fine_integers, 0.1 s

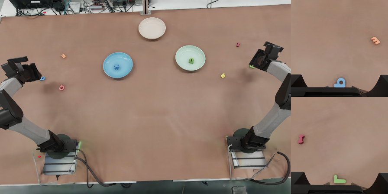R 476 -672 50, 61 -36 -70, -51 -86 0, 46. L 421 712 72, 73 13 -68, 17 -99 -2, 49. Camera -106 6 1023, 36 2 -93, -1 -100 -3
47620,-67246,5040,26271,-7220,10993,4634,42112,71230,7226,-27939,-2240,-12277,4899

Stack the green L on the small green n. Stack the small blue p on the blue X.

48612,-67591,3620,26191,-7259,11282,4703,43112,71782,4116,-28122,-2203,-12092,4863
